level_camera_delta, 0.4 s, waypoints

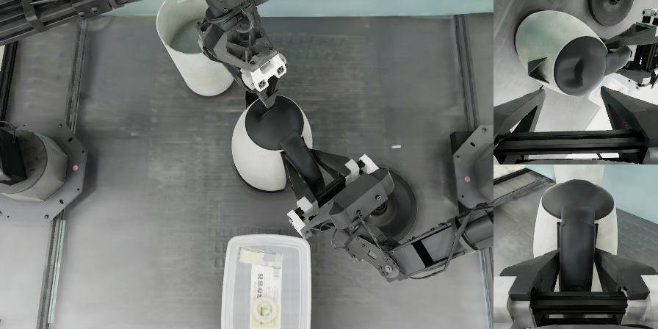R 60 623 153, -58 26 77, 80 -1 61, 30. L -13 544 248, 29 89 -35, 55 -46 -70, 64. Camera 804, -5 97 24, 100 5 0

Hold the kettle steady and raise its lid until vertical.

R501504500500500498470 L500499500500500500500
